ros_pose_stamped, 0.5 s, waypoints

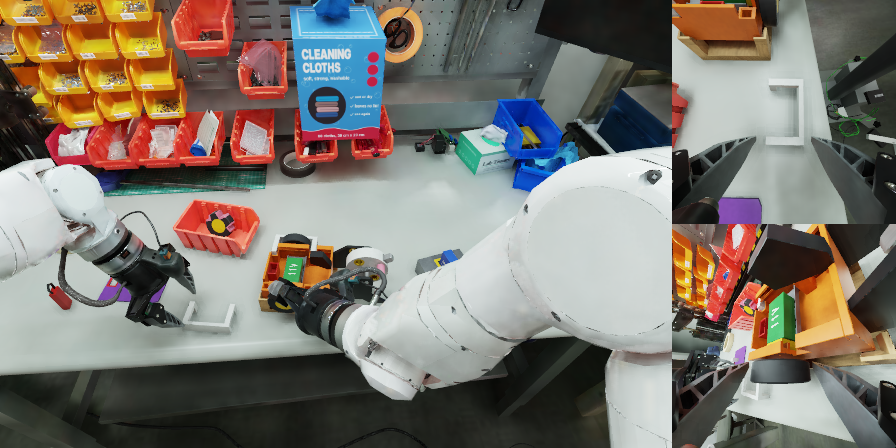R 475 66 58, 66 53 -53, -12 -62 -78, 75. L 493 260 46, -6 -34 -94, -98 19 0, 64. Camera 96 17 658, 68 -8 -73, -12 -99 0
right_pose: {position: {x: 0.4747, y: 0.0664, z: 0.0577}, orientation: {x: -0.849, y: 0.205, z: -0.298, w: 0.385}}
right_gripper: {position: 0.0751}
left_pose: {position: {x: 0.4931, y: 0.2600, z: 0.0463}, orientation: {x: 0.627, y: -0.759, z: 0.111, w: 0.134}}
left_gripper: {position: 0.0638}

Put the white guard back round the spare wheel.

right_pose: {position: {x: 0.4746, y: 0.0665, z: 0.0577}, orientation: {x: -0.849, y: 0.205, z: -0.297, w: 0.385}}
right_gripper: {position: 0.0757}
left_pose: {position: {x: 0.4921, y: 0.2561, z: 0.0346}, orientation: {x: 0.628, y: -0.759, z: 0.110, w: 0.135}}
left_gripper: {position: 0.0632}
